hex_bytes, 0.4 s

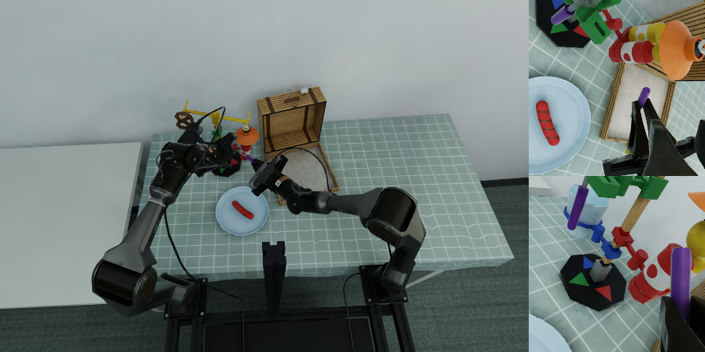R -44 810 507, -58 27 77, 65 -42 64, 10. L -117 691 466, 32 77 56, 68 -59 42, 25. Camera 981, -2 87 50, 100 2 0

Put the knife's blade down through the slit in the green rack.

95B7EE7F06F98C2701FFF8147FD7F9800800800C21
